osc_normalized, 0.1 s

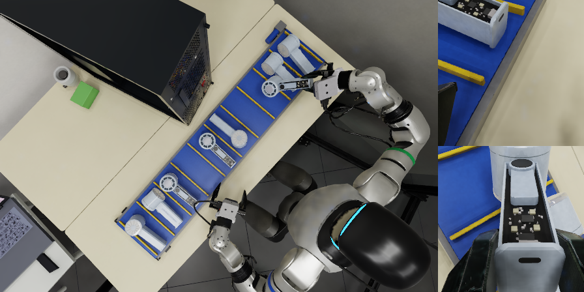R 298 -269 167, 61 34 -71, 78 -42 47, 29. L 227 123 68, 39 -78 -49, -90 -44 -1, 82. Camera 329 79 867, 4 -4 -100, -73 -69 0

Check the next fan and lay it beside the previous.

[0.008, 0.000, -0.048, 0.216, 0.007, -0.119, 0.60, 0.000, 0.000, 0.000, 0.000, 0.000, 0.000, -1.00]
